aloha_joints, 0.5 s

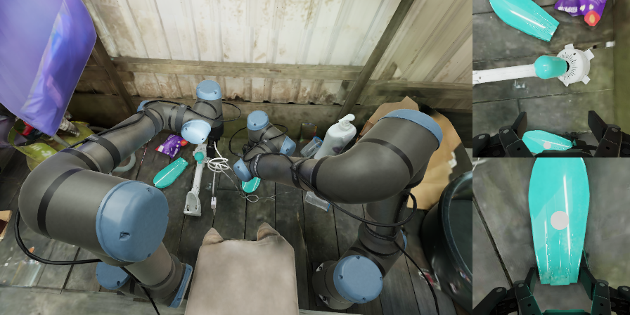R joints -45 -113 -113 -46 85 -117, 486 -77 13, 2 -7 -100, 32 95 -6, 67. L joints -102 -99 -110 -64 90 265, 461 109 148, -2 3 -100, 99 -12 -2, 87. Camera -81 -9 983, 52 3 -86, 5 -100 -1
[-1.782, -1.725, -1.913, -1.117, 1.573, 4.618, 1.00, -0.792, -1.973, -1.968, -0.802, 1.479, -2.037, 0.77]

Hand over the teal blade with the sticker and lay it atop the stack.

[-1.782, -1.725, -1.913, -1.117, 1.573, 4.618, 0.99, -0.791, -1.966, -1.961, -0.820, 1.478, -2.036, 0.52]
